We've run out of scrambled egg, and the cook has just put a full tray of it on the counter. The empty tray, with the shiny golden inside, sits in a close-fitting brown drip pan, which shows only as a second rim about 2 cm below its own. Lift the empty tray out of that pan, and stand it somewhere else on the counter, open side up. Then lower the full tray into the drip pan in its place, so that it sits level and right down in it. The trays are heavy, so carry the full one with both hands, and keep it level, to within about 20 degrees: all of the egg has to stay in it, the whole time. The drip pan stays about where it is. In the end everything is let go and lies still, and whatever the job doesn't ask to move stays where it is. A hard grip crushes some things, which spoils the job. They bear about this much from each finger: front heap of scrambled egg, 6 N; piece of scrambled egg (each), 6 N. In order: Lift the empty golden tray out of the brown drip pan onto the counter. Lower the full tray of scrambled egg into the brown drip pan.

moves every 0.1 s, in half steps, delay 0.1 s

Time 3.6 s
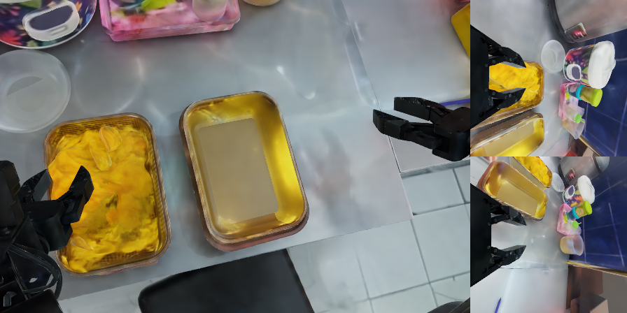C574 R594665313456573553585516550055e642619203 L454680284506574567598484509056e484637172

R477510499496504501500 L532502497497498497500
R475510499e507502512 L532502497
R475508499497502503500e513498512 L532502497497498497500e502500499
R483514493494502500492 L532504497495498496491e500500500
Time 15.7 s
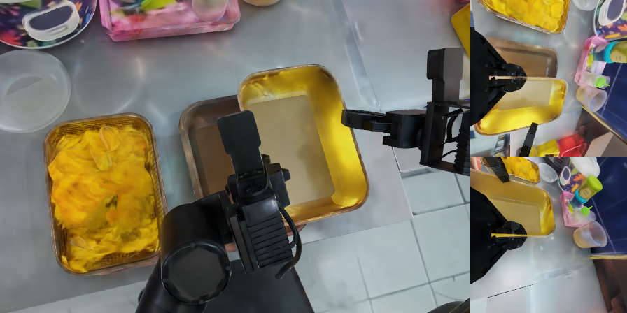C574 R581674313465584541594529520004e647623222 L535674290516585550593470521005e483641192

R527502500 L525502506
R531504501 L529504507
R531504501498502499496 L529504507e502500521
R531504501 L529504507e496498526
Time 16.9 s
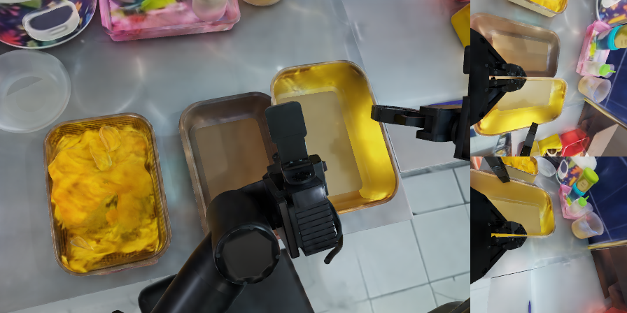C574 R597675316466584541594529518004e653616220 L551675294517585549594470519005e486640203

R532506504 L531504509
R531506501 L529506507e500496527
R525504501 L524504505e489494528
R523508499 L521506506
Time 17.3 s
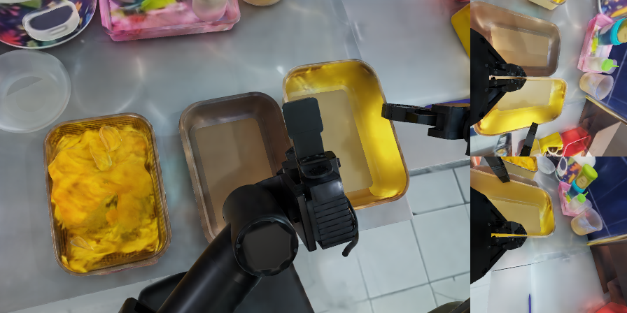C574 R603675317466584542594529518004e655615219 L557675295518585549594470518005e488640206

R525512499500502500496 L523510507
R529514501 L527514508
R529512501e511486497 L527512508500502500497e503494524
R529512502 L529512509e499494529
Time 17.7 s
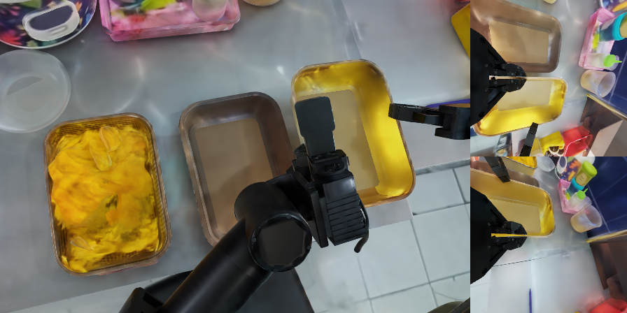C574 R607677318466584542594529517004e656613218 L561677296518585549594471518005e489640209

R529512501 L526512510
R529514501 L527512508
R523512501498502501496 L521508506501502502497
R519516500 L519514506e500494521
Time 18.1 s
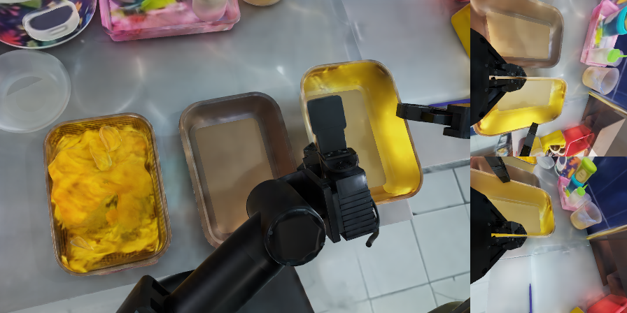C574 R613679319466584542594529517004e658611218 L567679298518585549594471517005e490639213

R521520500 L519520508e495494524
R519526500 L517524507
R517528499 L517526505499502502497
R520528498 L517526505
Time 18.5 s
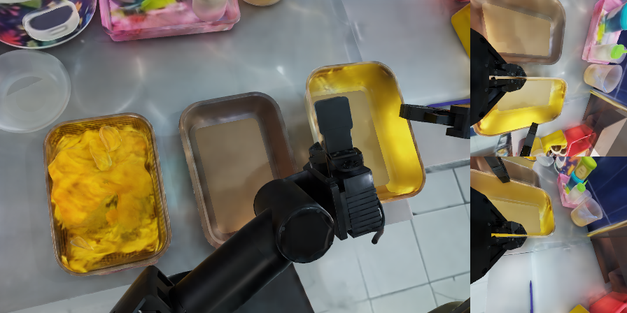C574 R617683320466584542594530516004e658610218 L570683299518585549594471516005e491638216

R520526498 L517526505
R517524499 L517524505e501494517
R513520498 L513520504e496492520
R507522498 L505520504
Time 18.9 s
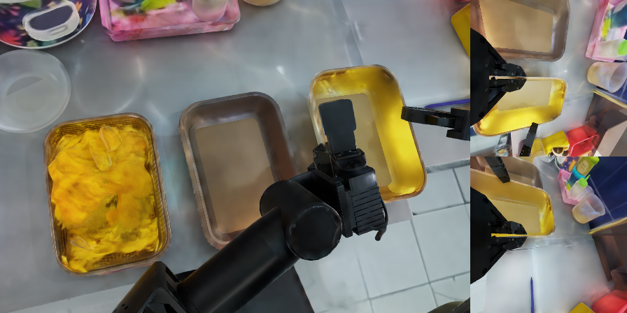C574 R620687320466584542594530516004e659609219 L574687299518585549594470517005e493637218

R503524497 L501522502
R502524494 L501524502
R501520496 L501520502
R501520496498502499496 L500518500e493496510
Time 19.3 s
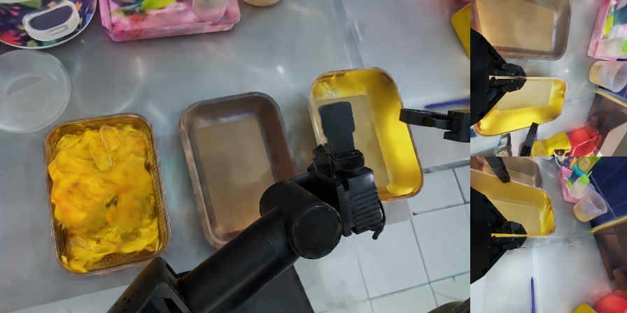C574 R621690321466584542594530516004e659610219 L575690300518585549594471516005e493637219

R501518496 L500518500e490496512
R501516496 L499516504
R499514498 L499514504
R499514496 L499514502
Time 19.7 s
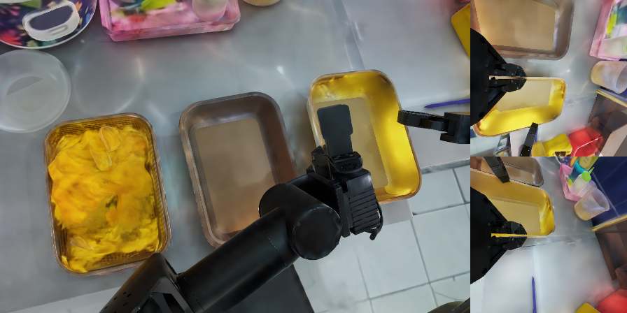C574 R622693320467584542594529515004e659610219 L575693300518585549594471516004e492636221

R499512498 L499512502
R499512498 L499512502e493496510
R499512498 L499512502500502500497e490494512
R499512498 L497510503
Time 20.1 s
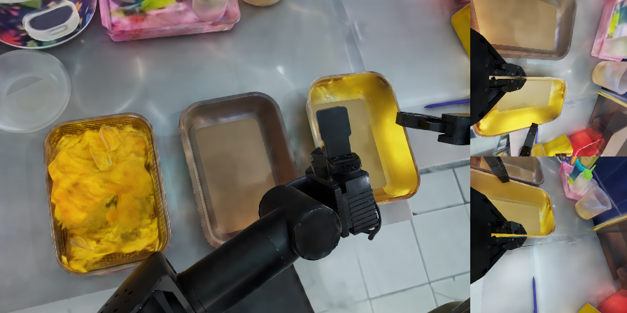C574 R622695320467585542594529515004e658611219 L575695300519586548594471516004e492636222

R499510498 L497510503
R501512496 L500512500
R501512496 L500512500
R501512498 L499510502
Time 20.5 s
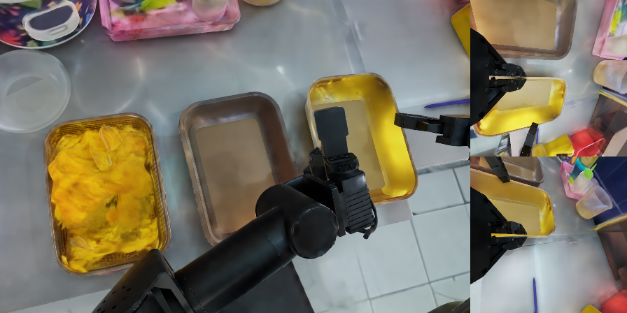C574 R622697320467584542594530515004e658611219 L575697300519586548594470515004e491636222

R501510498 L499510502
R501510498 L502510501e497496510
R501510498 L502510501e496494511
R499508496 L499508502
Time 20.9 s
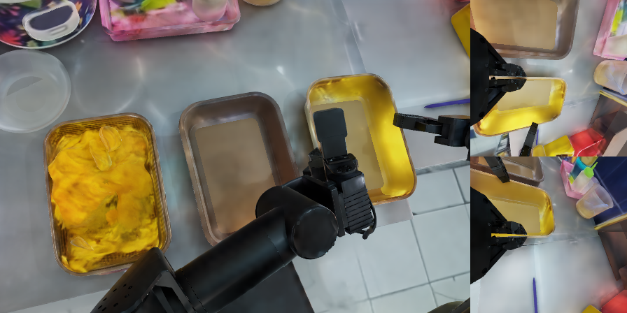C574 R622698321467584543594529515004e658611220 L576698300519585549594470516005e491635223

R499506496 L498506499
R500506494 L499506498
R498506493 L499506498
R498506493 L499504498
R499504496 L499504498
R499504496
R499504496
R499502496
hold
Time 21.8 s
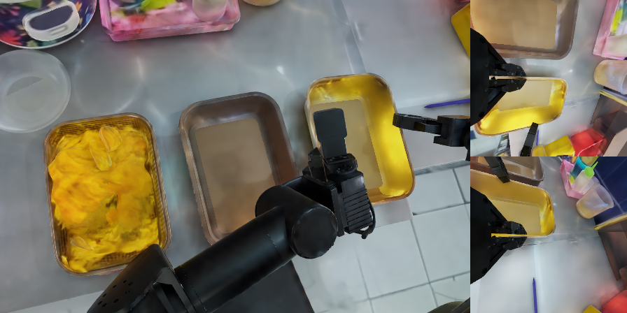C574 R622699321467584542594529515004e658611220 L575698300519585549594471515005e491635224

hold
R499502498500500500524 L500500500500500500525
R499502498500500500524 L500500500500500500525
R500500500500500500520 L501502498500500500520
R505496506501500498508 L499502498500500500508
R505496506
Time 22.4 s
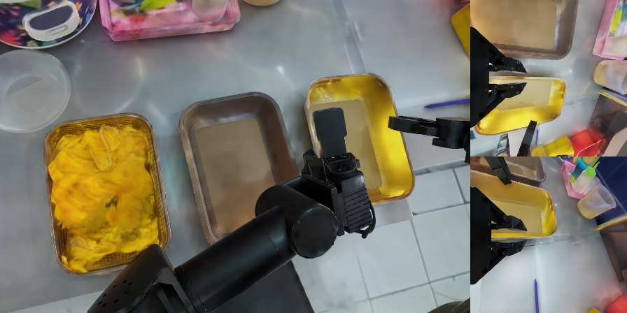C574 R621699319466585541594530515026e658611220 L575698301519585549594470515026e491635224

R504496507
R503498505 L499504498
R501498504
R508468502 L486470498
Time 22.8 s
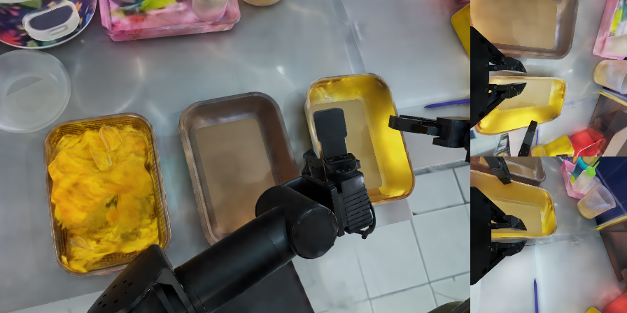C574 R622699320467585542594530515027e658611220 L576698300519585549594470515027e489635224

R512436502 L472438496
R500426500 L451424496
R483434495 L433430494
R483462495 L451460497
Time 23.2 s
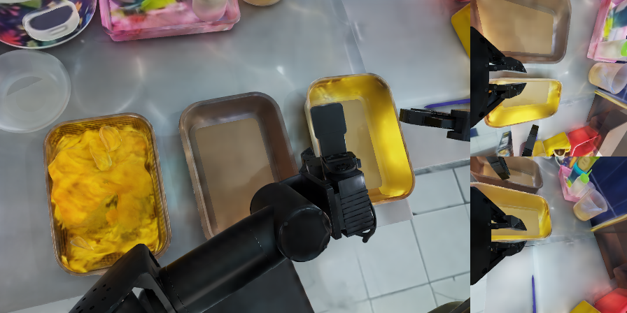C574 R621686320467585541594529515027e659609219 L568686298519585548594470515027e484635223

R496488499 L480486504
hold
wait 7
R488500498 L489498496
R476498497 L477498493
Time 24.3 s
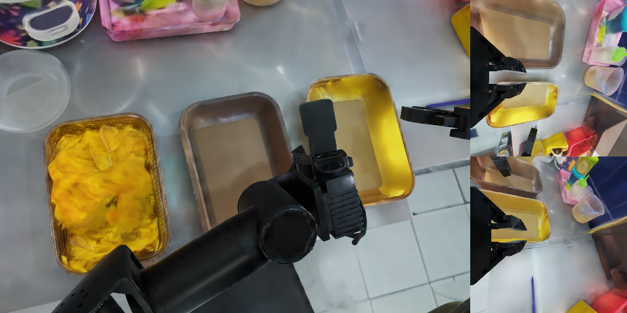C574 R620685320467585542594529515027e659609218 L565684298519585549594470515027e479634222

R464498495 L467500490
R463498497 L467500490
R463498497 L470500489
R463496499501500502500 L472500487
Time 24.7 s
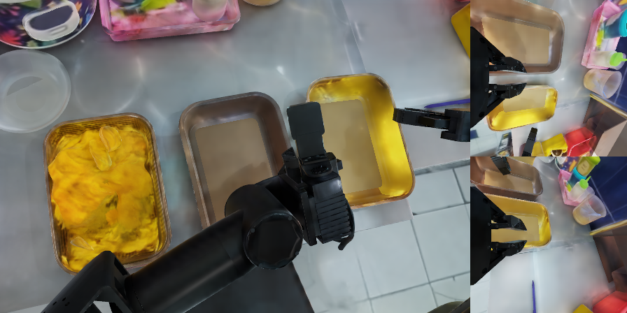C574 R615685319468585542595529515027e657611218 L559684297519585549594471515027e474634220

R465496498 L472502487
R473498498 L480502490
R473498500 L478502491
R469498499 L476500489498500499500
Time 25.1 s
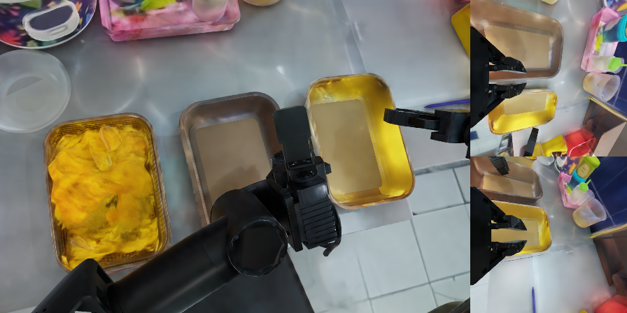C574 R610685318468585542595529515027e655614218 L554684295519585549594470515027e469633217

R463496497502498501500 L470500489
R463496497 L470500489
R463496497 L471500487
R463496499 L471502487
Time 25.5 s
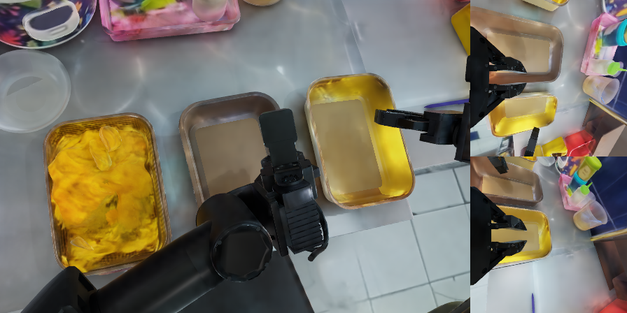C574 R604684317468585542595529515027e653616218 L549683293519585549594471516027e465632215

R463496497 L471502487
R465496498 L471502487
R465498498 L472500487498500499500
R465498498 L472500487
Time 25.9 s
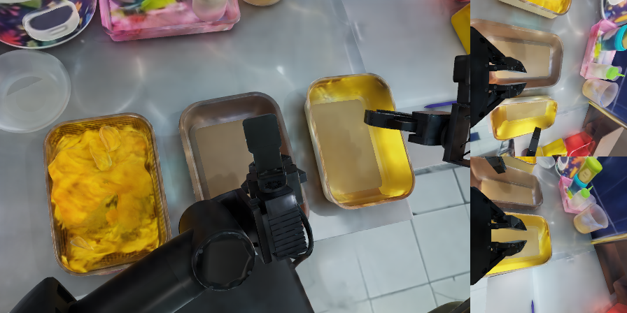C574 R598684317468585543595528515027e650619218 L543683291519586548594471516027e460630212

R463496497501500502500 L470500489
R463496497e478518497 L470500489
R463496497 L471500487
R465496500 L472500487
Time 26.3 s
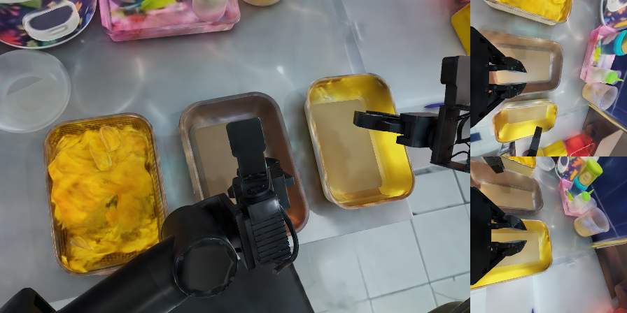C574 R592684316467584543595529515027e647622218 L537683289519586548594471516027e455628209

R463496499 L471502487
R463496497 L472502487498500499500
R463496497501498502500 L471500487
R465496498 L470500489
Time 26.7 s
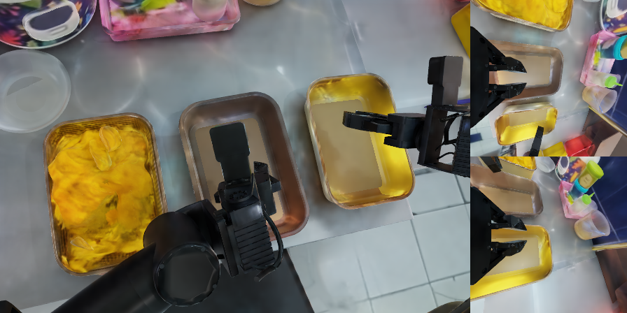C574 R586684315467584543594529515027e644624219 L532683287519586547594470516027e450625206

R467496498 L470500489
R465496500 L471502487
R463494499 L471500487
R463494497 L471500487498500501500
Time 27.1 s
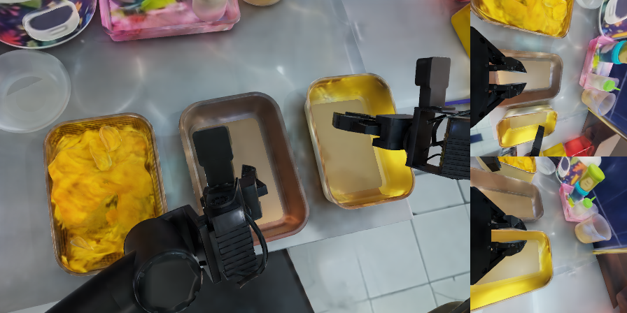C574 R581684315467584543594529515027e642626219 L527683285519586548594470516027e446623203

R463496497 L471500487
R465496498502500501500 L472500489
R465496500 L469500491
R465496498 L472500489
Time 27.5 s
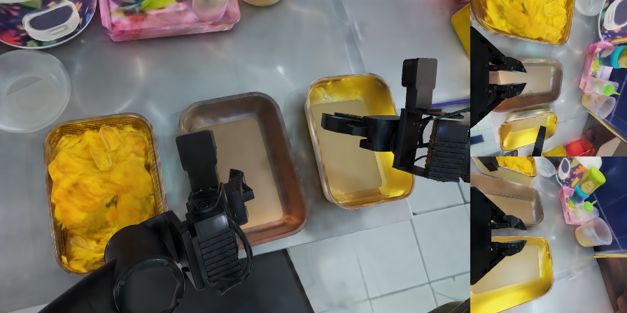C574 R575683314467584543594529515027e638628220 L521683283519586547594471516027e442620200

R465494498e498502508 L471500487
R465494500e501502511 L471500487
R465496498 L471500487498500499500
R465496498501498502500 L471500487
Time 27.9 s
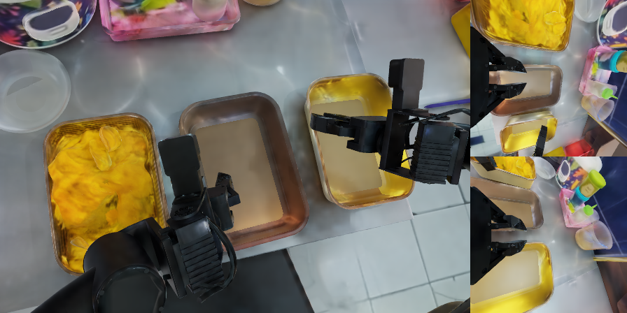C574 R568683313467584544594529516027e636630221 L515682281519587546594471516027e438615196

R465498498 L470500489
R466498496 L471500487
R465496498e496504511 L471500487
R467496498e500502515 L471502487
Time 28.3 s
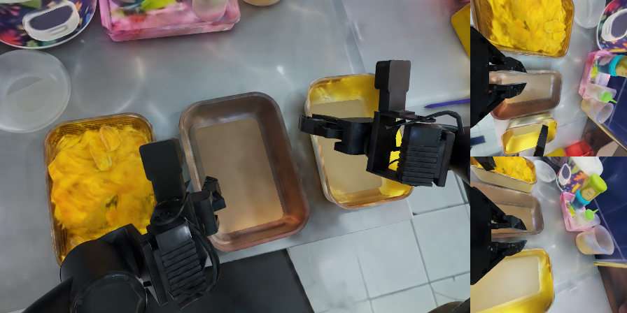C574 R563683313467583544594530516027e634631222 L510682279519587546594471516027e435612194

R468498496 L471502487
R466498496 L471500487498500499500
R465496498502500501500 L471500487
R465496498e496504513 L470500489e490482478
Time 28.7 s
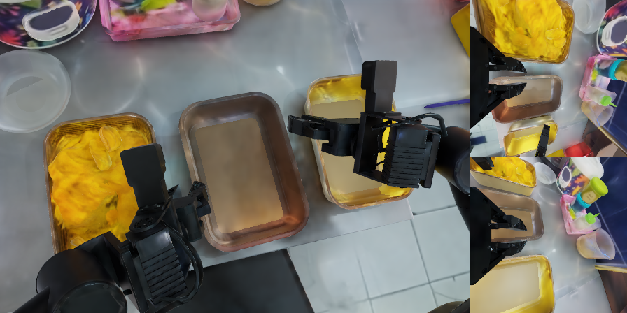C574 R557683312467583544594529516027e632632224 L505682277519587546594470516027e432607190

R465496498e499502516 L471500487
R468498496 L473500485
R468498496502498501496 L471500487498500499496
R467498498 L471500487
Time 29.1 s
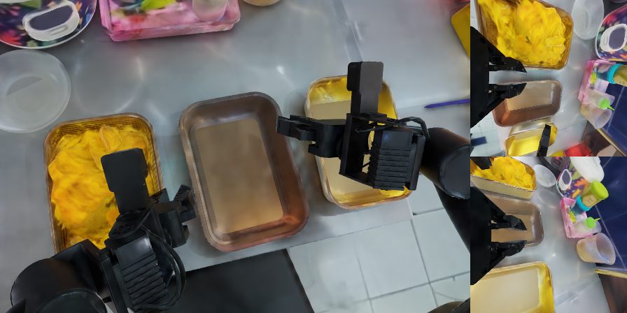C574 R551682311467583545594529516026e630634226 L499682275520587546594470516027e430603186

R466498496 L468500488
R465498498e496504520 L471500487
R465498498e499502523 L471502487
R468498496 L471502487
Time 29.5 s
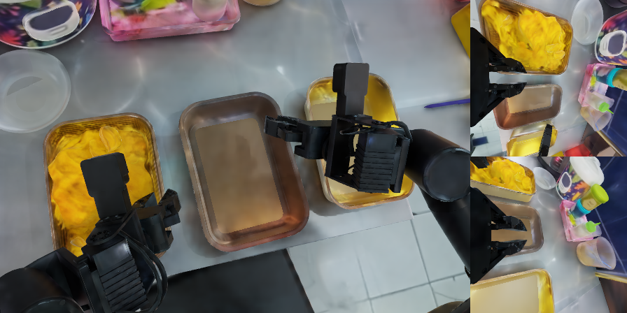C574 R545682311466583545594530516023e628635227 L493682273520587545594470516024e427598184

R468498496 L470500489498500501500
R468496496 L470500489
R468498496e492504519 L471500491
R467498498e497502522 L467500490
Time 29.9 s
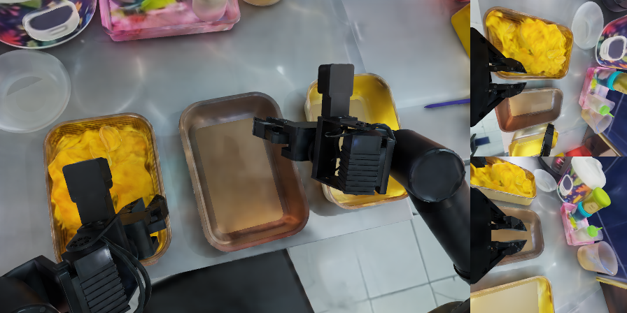C574 R539682310466583545594529516023e625636230 L488682271520587544594470516024e426593181

R468500496 L466502489
R466498496 L466504488
R466498496 L466504488
R467498498e492502520 L467502490
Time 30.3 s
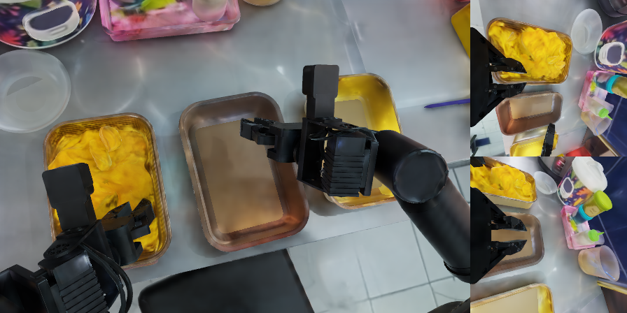C574 R533682309466583545594529517023e622637233 L483682269520587544594470516024e424588179

R467500498e497502524 L466502489
R470500497502498501500 L467502490498498501500
R468500494 L468504488
R468502496 L470504489
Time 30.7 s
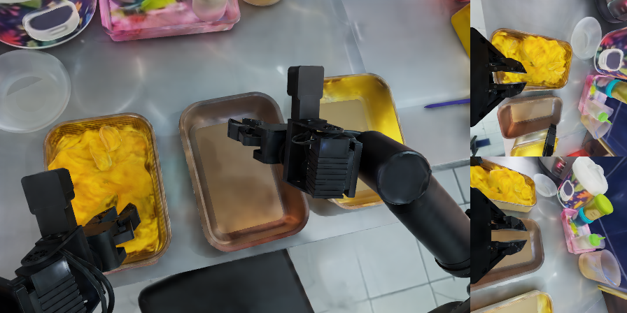C574 R527682308466582546594530517023e620638236 L477682267520588544594470517024e423583177

R468502496e489502524 L466504489
R467500498e492500527 L466506489
R468500496 L466506489
R468502496502500499500 L468506488
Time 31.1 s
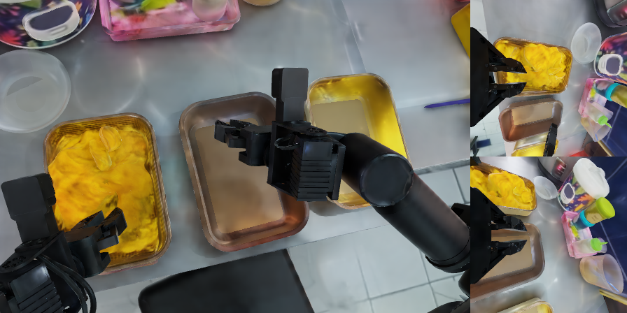C574 R521683308466582546594530517023e616639239 L471683265520588544594470517024e423579175

R468502496 L468506488
R466502494e490500524 L469506486
R470500497e493498531 L468506488
R470502497 L468506488498500499500
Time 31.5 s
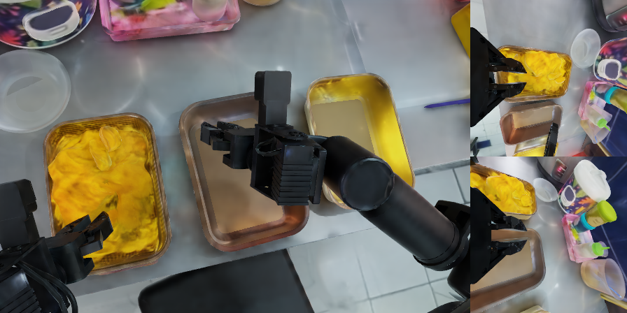C574 R515683307466582546594529516023e613639241 L466683264520588544594470517024e423576174

R468504496 L469508486
R468504496 L466508488
R470502497e487498523 L468508488
R470502497e489498528 L469508486
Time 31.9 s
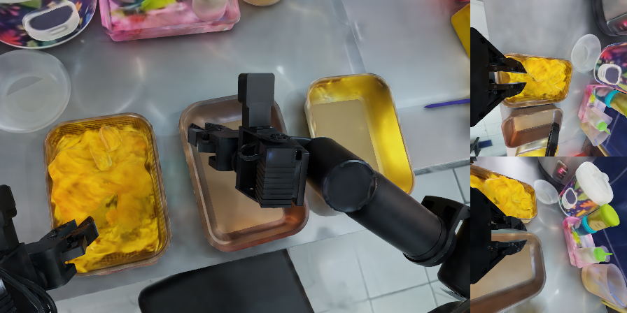C574 R509684306466582546594530516023e609640244 L460684262520588543594470517024e423573172

R469504499 L469506486
R470504497 L469506486
R480500498 L480506492
R484500499502500501500e499496525 L483506493
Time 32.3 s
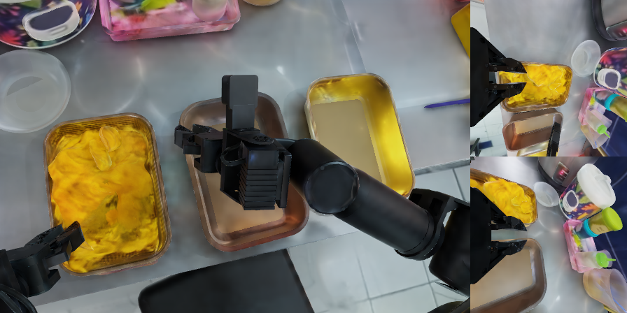C574 R503685306466582546594529517023e606639247 L454685260520588543594470517024e423571172

R481502500e499494529 L483506493
R480504498 L478506489498500501500
R482502499 L478506489
R482502499 L481504492
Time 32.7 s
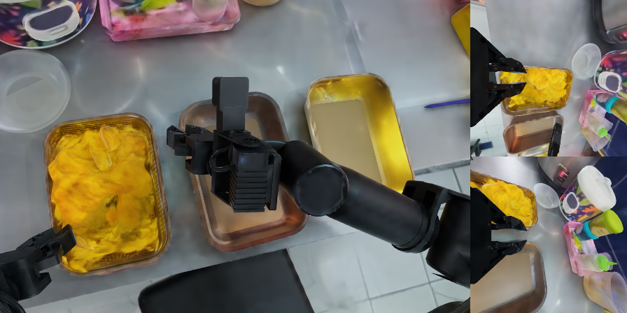C574 R500686305466582547594529517023e604639251 L452686259520588542594470517024e423570171

R484502499e494496521 L483504495
R486502498e498494527 L485504493
R489502501 L485504493
R489502501 L488504492
